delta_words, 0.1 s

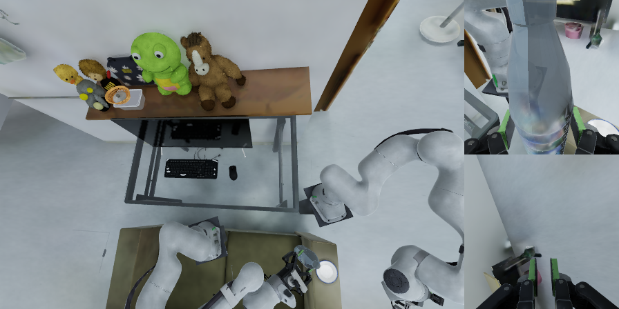R 640 1034 -308, 65 70 -30, -61 72 33, 20. L 194 1047 -202, 78 37 51, 53 4 -84, 72. Camera 1332, -14 94 29, 99 15 0

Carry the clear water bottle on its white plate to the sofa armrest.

R right 1 up 6 near 4 tipnear 1 cw 2 tipleft 1 L right 24 down 14 near 71 cw 4 tipright 3 close 39
